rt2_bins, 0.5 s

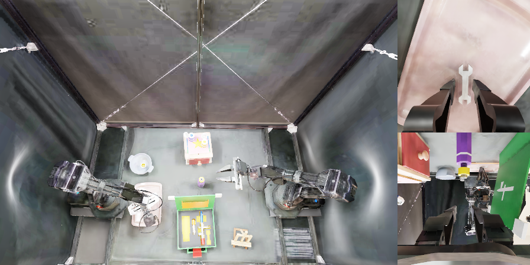R 79 -100 187, -2 97 -26, -100 -2 0, 24. L -32 265 15, 0 0 -100, 47 -88 0, 21. Camera -204 20 1248, 43 -2 -90, 0 -100 2

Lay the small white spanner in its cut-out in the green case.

0 128 128 128 128 128 128 157 127 128 148 128 127 126 255
